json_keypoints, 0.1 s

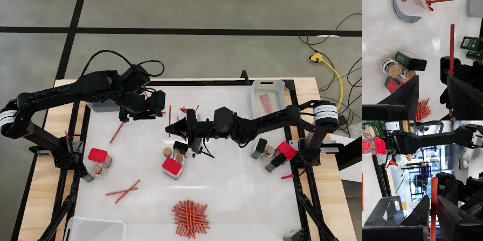R 49 58 222, 2 100 -4, 7 4 100, 5. L 92 101 238, -2 -58 -81, -2 -81 59, 26. Camera -305 13 1049, 42 0 -91, 0 -100 -1
{"right": {"points": [46.4, -61.6, 227.6, 47.8, 57.8, 209.9, 49.7, 58.8, 235.1]}, "left": {"points": [94.7, 171.0, 335.0, 91.6, 82.2, 251.1, 92.3, 119.4, 224.2]}}

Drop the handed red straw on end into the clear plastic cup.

{"right": {"points": [58.6, -73.6, 231.0, 59.0, 45.7, 214.8, 63.3, 46.7, 234.3]}, "left": {"points": [99.1, 193.1, 325.6, 93.4, 110.4, 235.7, 96.4, 149.8, 211.3]}}
